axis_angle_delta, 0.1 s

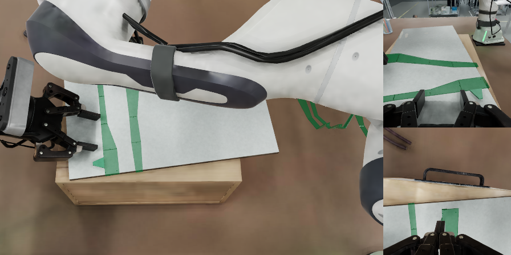R 375 63 270, 3 -24 -97, 14 -96 24, 2. L 271 112 229, -1 -86 -50, -100 1 0, 57. Camera 0 1 917, 38 -10 -92, -2 -100 10

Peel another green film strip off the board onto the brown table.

right position: 1.3 -6.1 3.0; rotation: 0.96 0.06 0.26 1.6; gripper: 0.0
left position: -0.5 0.6 -1.2; rotation: 0.95 0.11 -0.30 2.0; gripper: 5.6
